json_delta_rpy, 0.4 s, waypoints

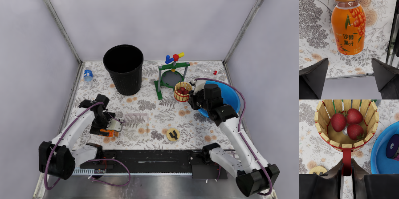R 260 -201 221, 72 37 -58, 45 -89 0, 12. L 156 294 101, -1 -5 -100, -98 19 0, 80. Camera -177 8 961, 51 1 -86, 1 -100 -1

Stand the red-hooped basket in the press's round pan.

{"right": {"position": {"x": 45.1, "y": 14.0, "z": -4.8}, "rotation": {"roll": 0.9, "pitch": -1.5, "yaw": 0.0}, "grip": 0.00}, "left": {"position": {"x": -0.2, "y": -0.2, "z": -0.1}, "rotation": {"roll": -0.1, "pitch": 0.0, "yaw": 0.0}, "grip": 0.92}}
